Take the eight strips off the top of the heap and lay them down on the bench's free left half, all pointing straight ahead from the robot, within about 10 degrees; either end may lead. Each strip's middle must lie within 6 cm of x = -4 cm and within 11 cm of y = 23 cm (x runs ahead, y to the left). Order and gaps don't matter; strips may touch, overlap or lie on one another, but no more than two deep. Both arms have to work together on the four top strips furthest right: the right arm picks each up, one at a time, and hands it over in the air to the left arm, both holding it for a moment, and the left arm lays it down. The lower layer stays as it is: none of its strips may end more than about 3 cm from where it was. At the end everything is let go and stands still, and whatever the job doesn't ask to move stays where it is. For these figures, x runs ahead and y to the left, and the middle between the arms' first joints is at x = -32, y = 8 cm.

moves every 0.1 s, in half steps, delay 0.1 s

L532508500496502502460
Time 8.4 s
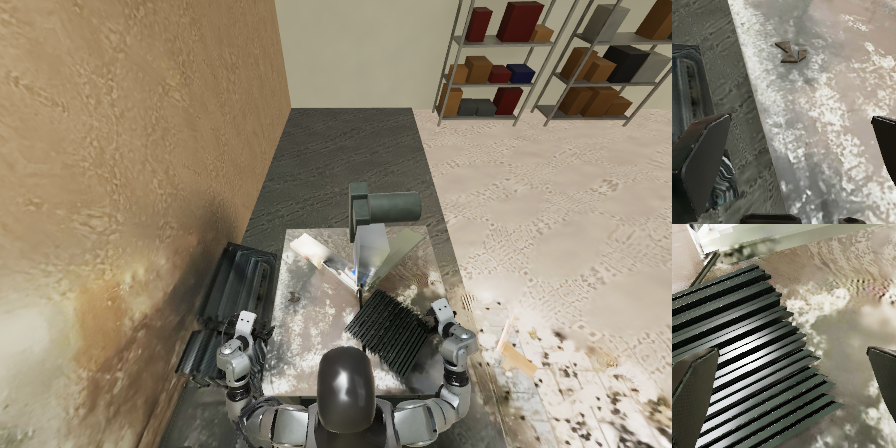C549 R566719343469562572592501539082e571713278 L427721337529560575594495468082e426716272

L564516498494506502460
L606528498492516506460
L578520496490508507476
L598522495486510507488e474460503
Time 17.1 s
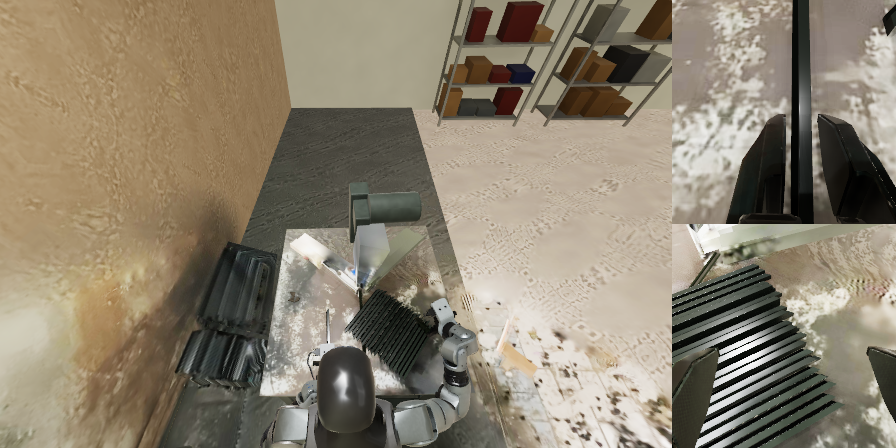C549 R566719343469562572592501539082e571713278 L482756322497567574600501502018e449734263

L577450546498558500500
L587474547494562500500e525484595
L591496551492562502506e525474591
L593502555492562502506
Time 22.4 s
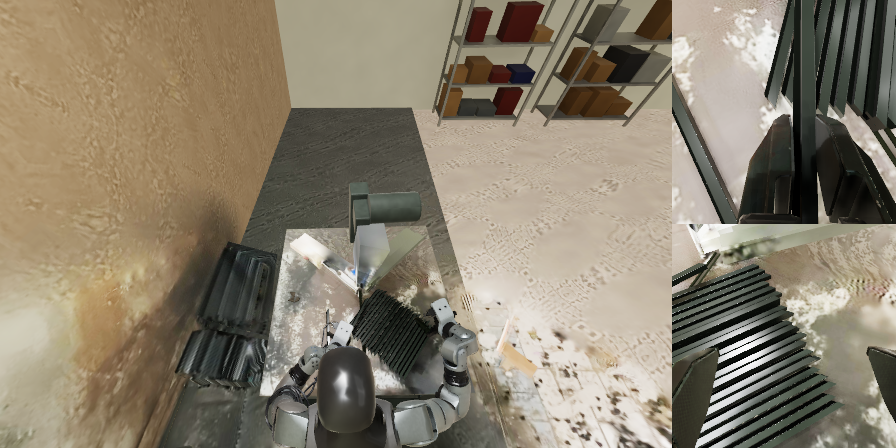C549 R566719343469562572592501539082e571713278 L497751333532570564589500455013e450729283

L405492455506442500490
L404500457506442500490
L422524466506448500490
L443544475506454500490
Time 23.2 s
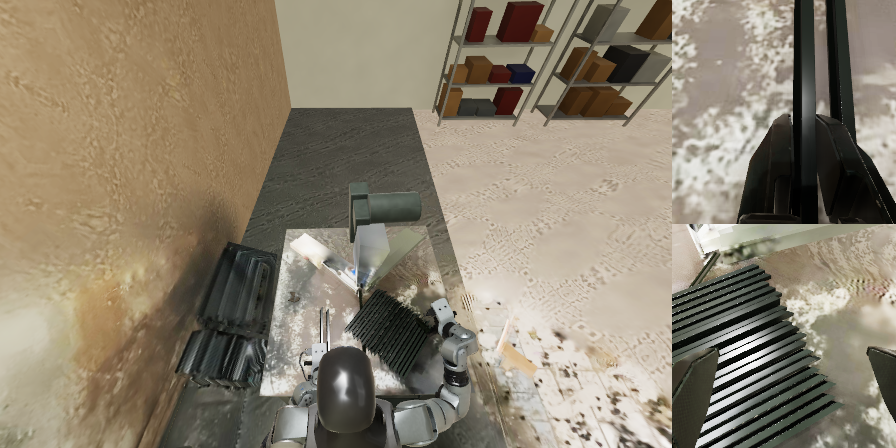C549 R566719343469562572592501539082e571713278 L475759323497568574600500504013e448733256

L502508492
L502506492
L502506492
L502506492
L502504494
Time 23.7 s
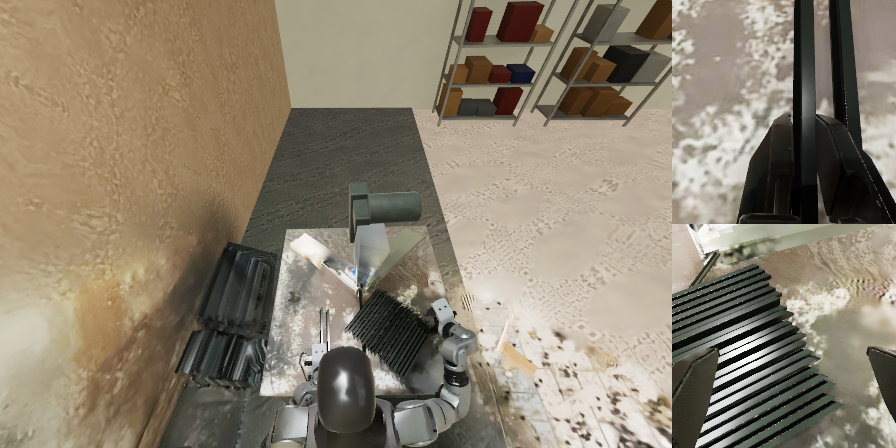C549 R566719343469562572592501539082e571713278 L475760322496568573600501504013e448733255

L502504496
L502502496
hold
hold
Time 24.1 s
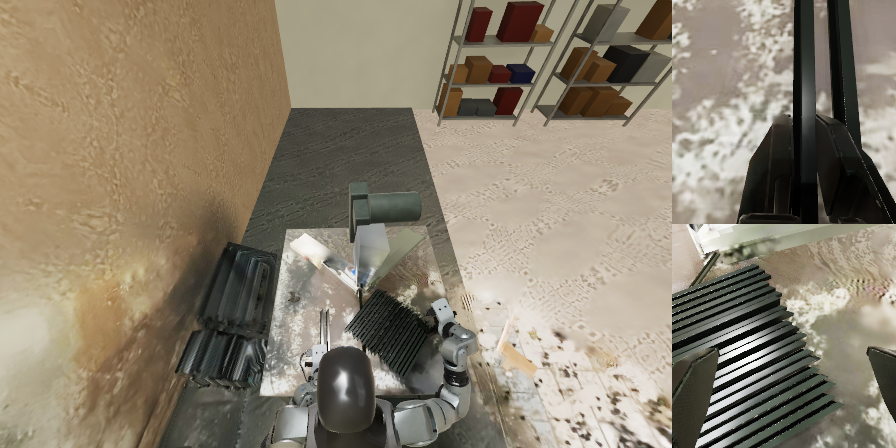C549 R566719343469562572592501539082e571713278 L475761322497569573600500504013e448733255

hold
hold
L500498500502500500514
L500498502502500500506
L500480502
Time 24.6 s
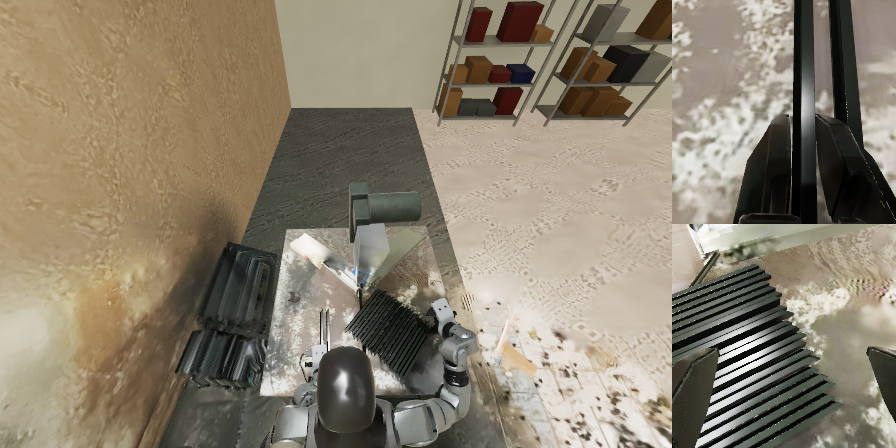C549 R566719343469562572592501539082e571713278 L475761322497568573600501504018e448733255

L502464500
L525444509500514498500
L547432517498528498500
L578446526498546498500
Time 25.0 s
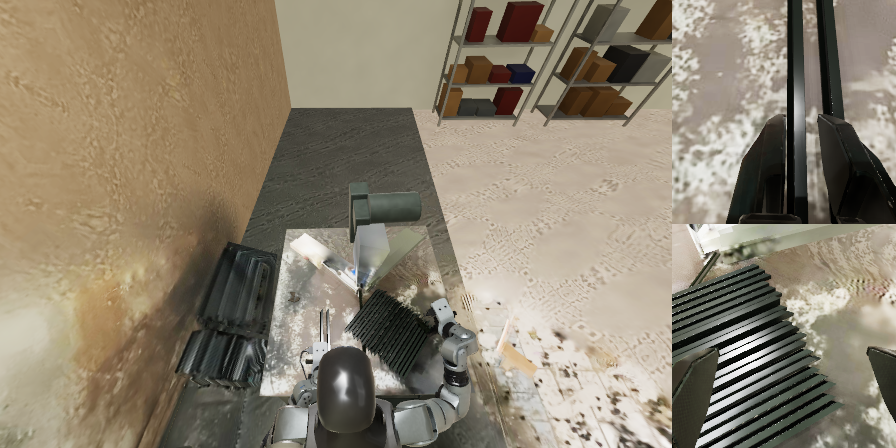C549 R566719343469562572592501539082e571713278 L477753323499567574600502500018e449733260

L596470527496554500500
L604494530494558502506
L610502532492558502506
L618508534492558502500
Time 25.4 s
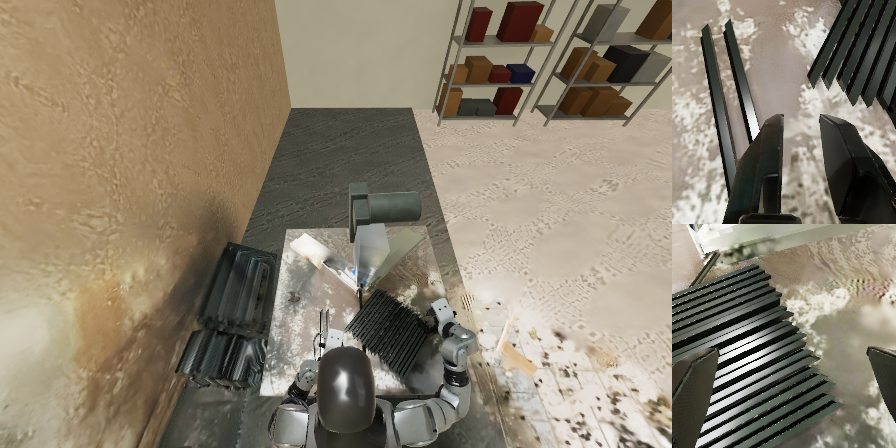C549 R566719343469562572592501539082e571713278 L493746331522566572595502469022e454733276

L624508537492558500500
L616514540494548502500
L608518542496536502500
L576536530496520502500
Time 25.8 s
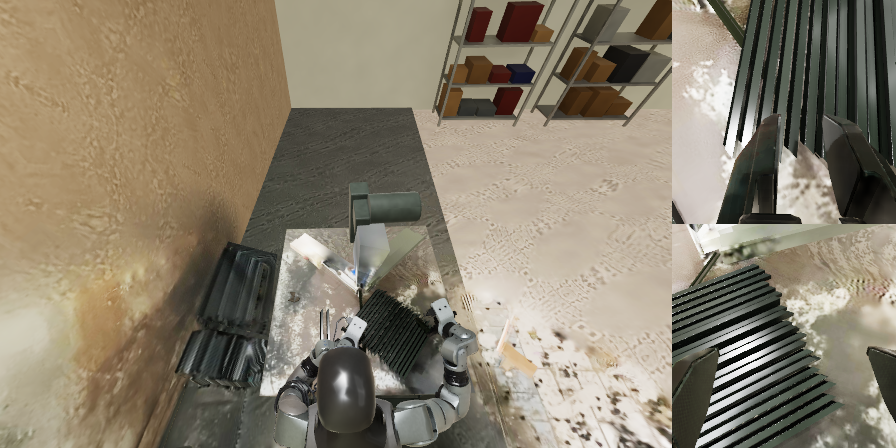C549 R566719343469562572592501539082e571713278 L514746337544568559579501439024e460727291

L545548522498510502500
L519534513
L511508511
L507492510
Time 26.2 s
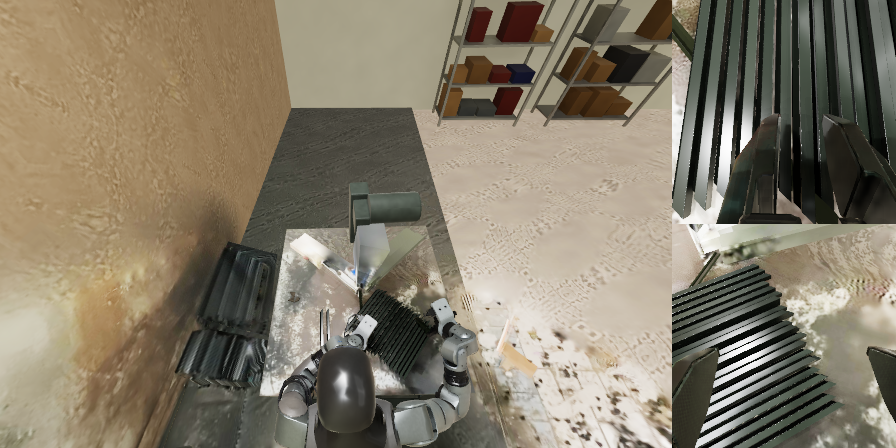C549 R566719343469562572592501539082e571713278 L522754340547570554575500434024e463725295

L506488508
L504490508
L504490508
L502492506
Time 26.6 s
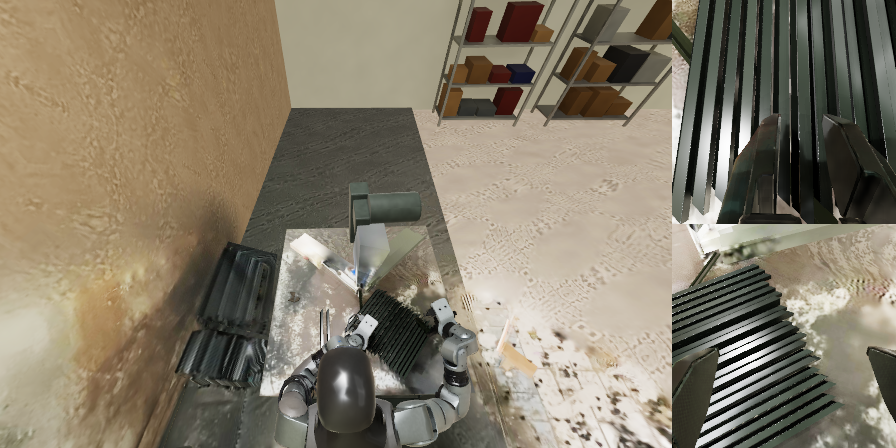C549 R566719343469562572592501539082e571713278 L522753340548569554575500434024e463725295

L502494504
L500496504
L500498502
hold
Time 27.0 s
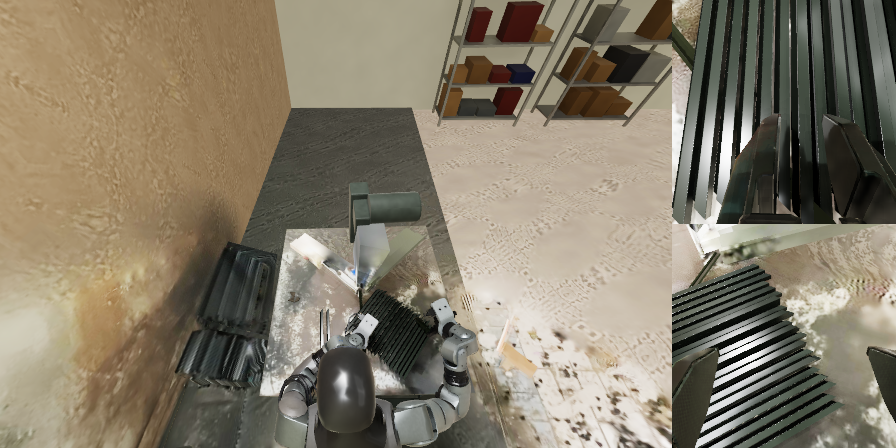C549 R566719343469562572592501539082e571713278 L523753341548569554575500434024e464724295

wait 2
L500512500
L500524500
L498530500
L496532498
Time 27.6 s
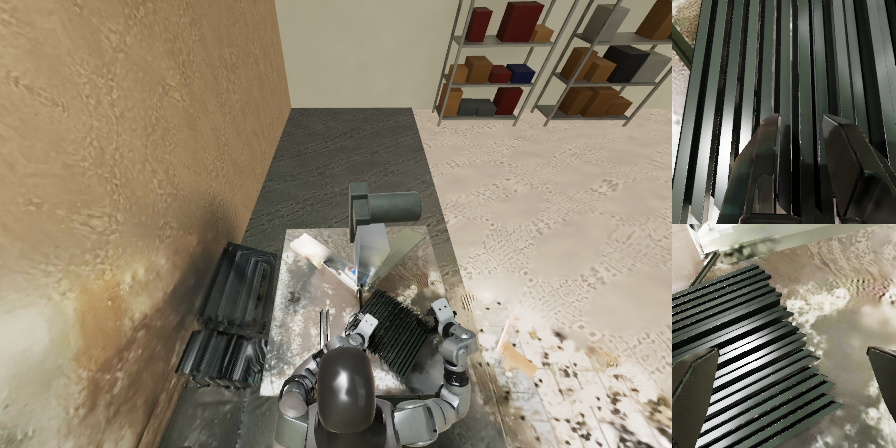C549 R566719343469562572592501539082e571713278 L523754341548568555575500434024e464725295

L498524500
L498518498
L498512498
L498508496
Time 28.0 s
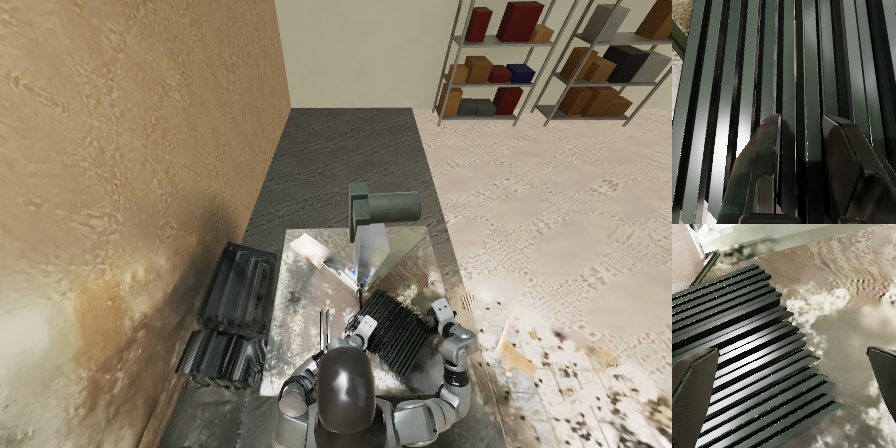C549 R566719343469562572592501539082e571713278 L522757341548568555575500434024e463725294

L498508496
L498506496
L498506498
L498506498
L498504498
hold
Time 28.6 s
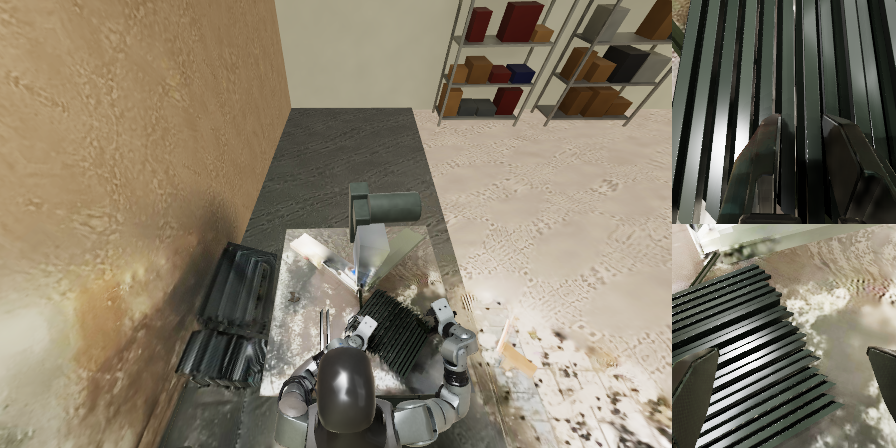C549 R566719343469562572592501539082e571713278 L522758341548569555575500434024e463725294

hold
hold
L500500498500500500482
L500500498500500500482
L502500498500500500492
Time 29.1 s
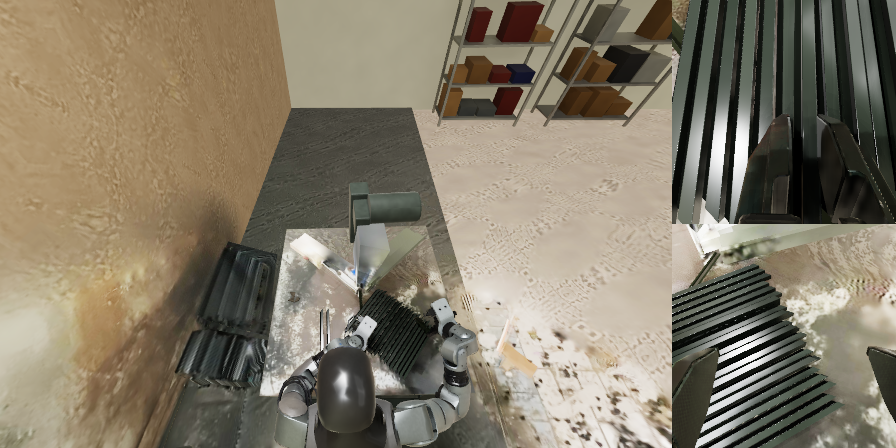C549 R566719343469562572592501539082e571713278 L522758341548569555575500434013e463725294

L502500500500500500494
L502500500500500500494
L502500500500500500494
L496470498
L490440497
L445434477500490496490
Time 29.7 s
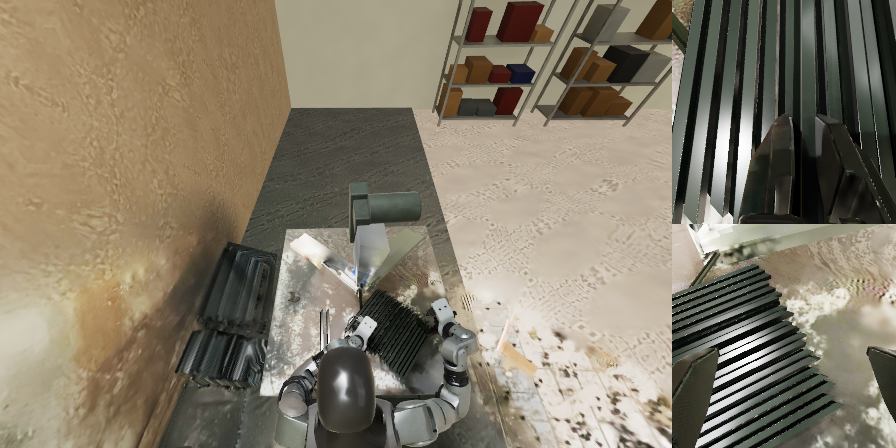C549 R566719343469562572592501539082e571713278 L521757341547569555575502434012e462726293

L400448463500482496490
L365470451500466498490
L365476449504456496490
L367484453504446496490
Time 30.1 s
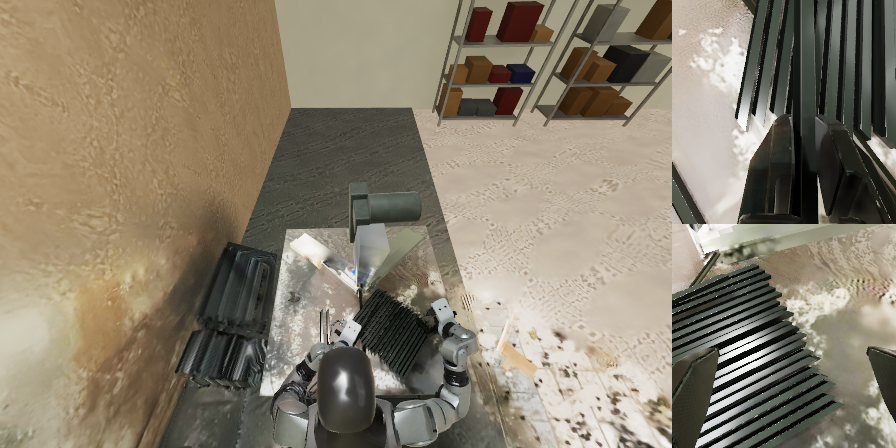C549 R566719343469562572592501539082e571713278 L504751334538570560584501446012e454729285

L372486459506442498490
L380490465506440498490
L380500465506438498490
L400522473506446498490
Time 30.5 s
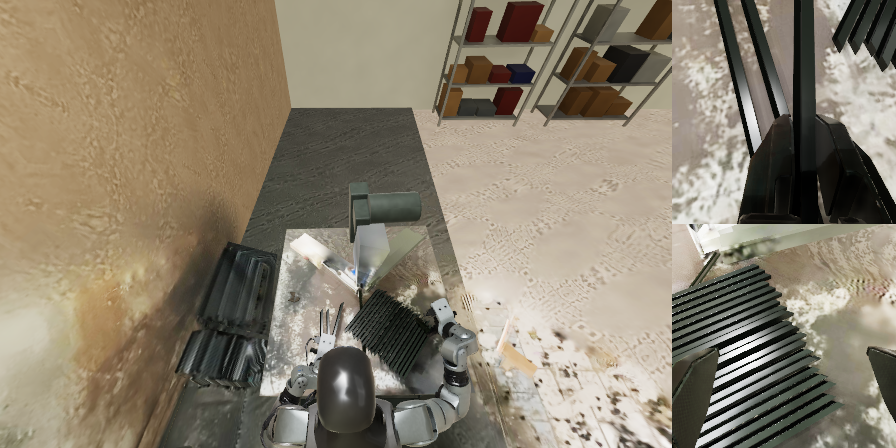C549 R566719343469562572592501539082e571713278 L482751325516570569598500478012e447733267

L419542480506452500490
L454546495506472502490
L480546501504488502490
L498528502
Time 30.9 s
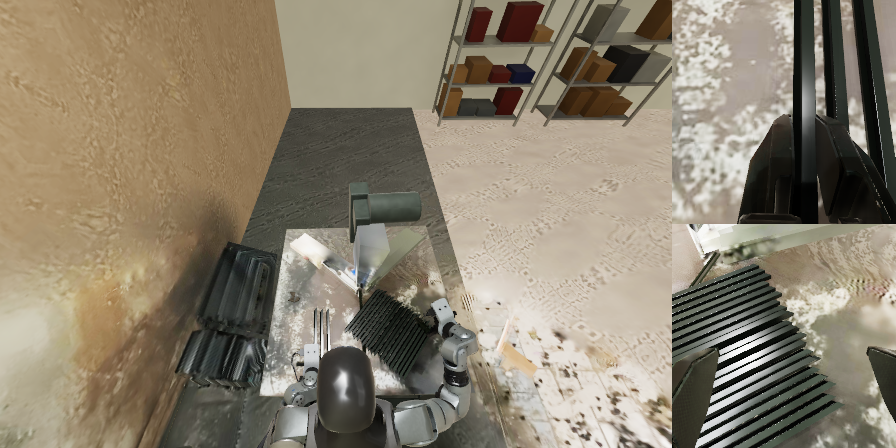C549 R566719343469562572592501539082e571713278 L469757321498569573600500503012e445731253

L498518496
L500508494
L500508492
L500508492
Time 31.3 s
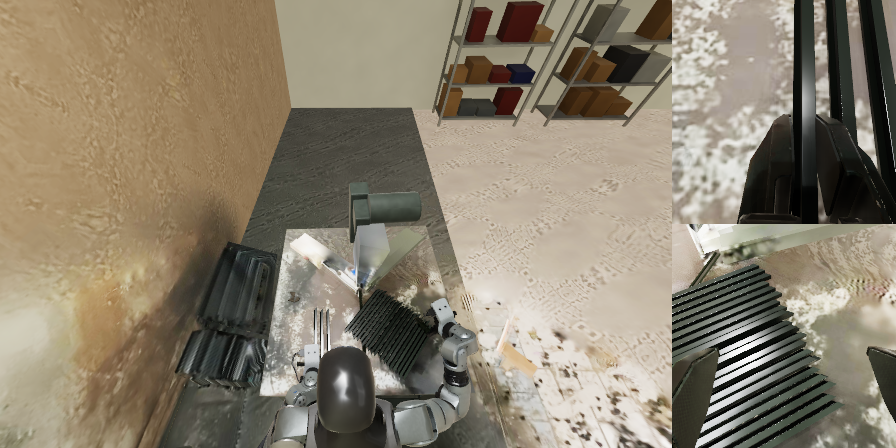C549 R566719343469562572592501539082e571713278 L469760322497568574600500504012e445731252

L500508492
L498504494
L500502496
hold
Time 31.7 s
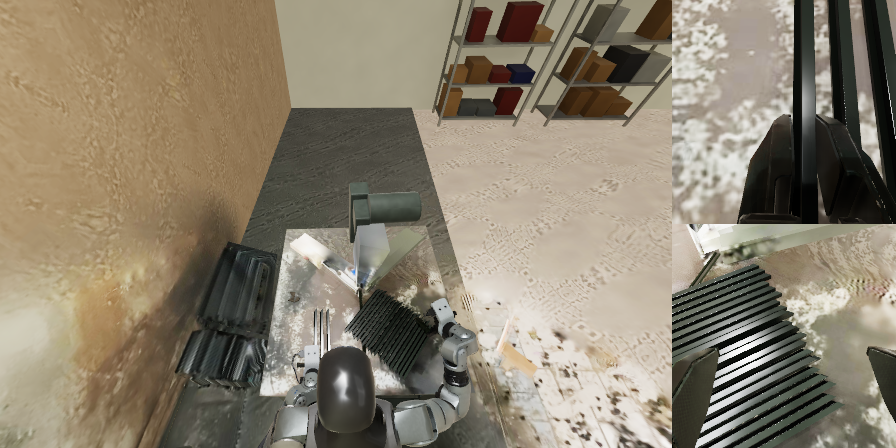C549 R566719343469562572592501539082e571713278 L469760321497568573600500504012e445731252

hold
hold
L500500500500500500514
L500498500500500500506
L500480500
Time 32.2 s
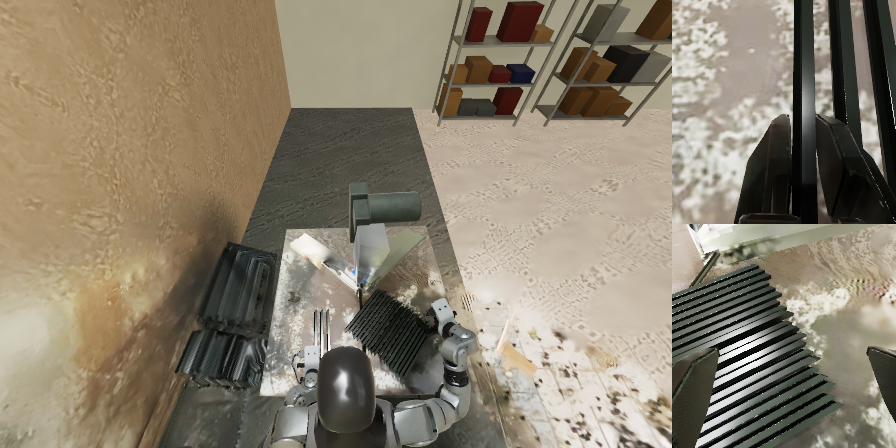C549 R566719343469562572592501539082e571713278 L469760321497568573600500504017e445731252

L500460500
L531440510500514500500
L561432515500530500500
L601450520498548500500
